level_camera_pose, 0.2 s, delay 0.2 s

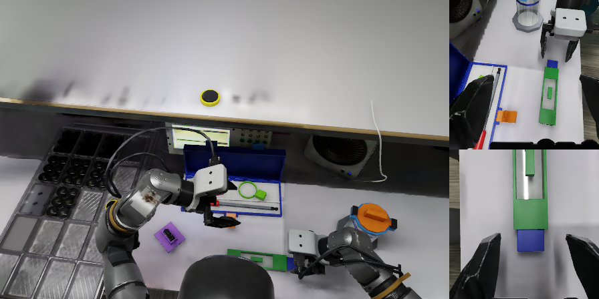R 175 761 219, -48 87 6, 13 0 99, 55. L 25 586 276, 84 54 6, 7 1 -100, 71. Camera 820, 1 82 58, 100 -1 0
R544690305452587506513500599055 L506646319584554506507501400071

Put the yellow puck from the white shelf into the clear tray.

R544690305452587506513500599056 L499621327583552521521505402072
